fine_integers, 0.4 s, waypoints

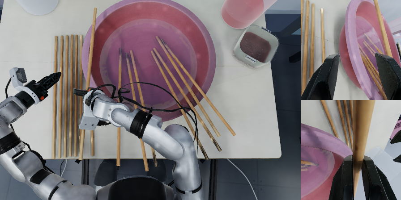R 316 158 203, 40 44 -80, 4 87 50, 9. L 375 262 198, 76 -52 -39, -8 -66 74, 46. Camera 155 4 859, 21 -7 -97, -1 -100 7
31622,15777,20262,2068,26555,6972,915,37455,26185,19750,20925,3547,10085,4580

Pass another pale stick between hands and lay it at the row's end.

32310,20511,19048,2020,24658,8108,0,37353,23367,21113,19464,3475,9193,4588
